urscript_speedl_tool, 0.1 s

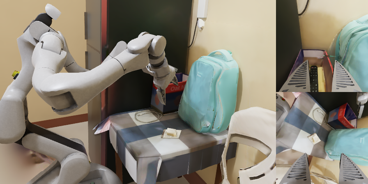R 149 348 937, 32 75 57, 55 -64 53, 104. L 238 357 1454, 83 43 34, 40 -6 -91, 80. Camera 678, 0 34 94, 100 0 0

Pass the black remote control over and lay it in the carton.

speedl(in_tool([0.000, 0.000, 0.000, 0.00, 0.00, 0.00]), a=5) # right
rq_move(32) # right
speedl(in_tool([0.039, 0.009, -0.093, -0.05, 0.17, -0.02]), a=5) # left
rq_move(80) # left
